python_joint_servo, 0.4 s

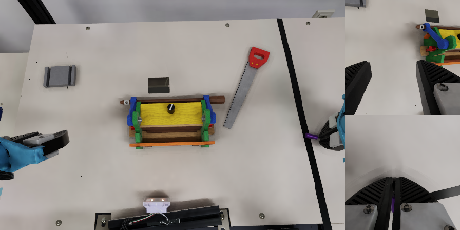R joints -33 99 -56 1 51 73, 248 -433 13, 0 0 -100, -97 25 0, 4. L joints -2 52 -40 -24 52 9, 231 204 164, 51 -33 -79, -9 -94 33, 60. Camera 105 -31 619, 34 -1 -94, -3 -100 0
right.servo_j([-0.568, 1.736, -0.973, 0.011, 0.893, 1.273])
right.gripper.move(0.004)
left.servo_j([-0.032, 0.904, -0.691, -0.416, 0.905, 0.157])
left.gripper.move(0.060)

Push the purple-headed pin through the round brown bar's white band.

right.servo_j([-0.563, 1.667, -1.036, 0.019, 1.028, 1.266])
right.gripper.move(0.000)
left.servo_j([-0.122, 1.044, -0.900, -0.476, 0.934, -0.139])
left.gripper.move(0.059)
